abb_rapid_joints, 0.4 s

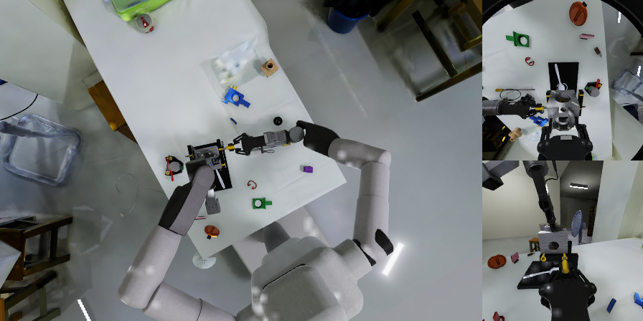R joints 47 45 -92 -67 72 -42 38, 476 -60 116, 38 93 1, 93 -38 0, 15. L joints -108 22 114 -86 18 -45 -54, 478 40 207, 23 -9 -97, 36 93 1, 56. Camera 352 -34 1318, 5 -2 -100, -55 -84 -1
T_ROB_R: MoveAbsJ [47.5,44.9,-91.7,-66.6,71.9,-41.8,38.1], vmax, fine, tool0;
T_ROB_R: g_MoveTo 14.6;
T_ROB_L: MoveAbsJ [-108.3,22.4,113.5,-86.0,18.2,-44.9,-54.2], vmax, fine, tool0;
T_ROB_L: g_MoveTo 55.9;

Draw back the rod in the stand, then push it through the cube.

T_ROB_R: MoveAbsJ [48.0,42.8,-91.8,-65.8,71.3,-41.0,37.0], vmax, fine, tool0;
T_ROB_R: g_MoveTo 0.0;
T_ROB_L: g_MoveTo 14.9;
